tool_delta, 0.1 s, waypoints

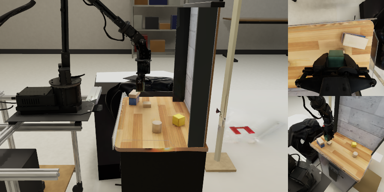R -12 271 844, 1 100 0, 6 0 100, 30. Camera 359, 0 35 94, 100 0 0

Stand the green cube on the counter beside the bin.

R489455515500501500488
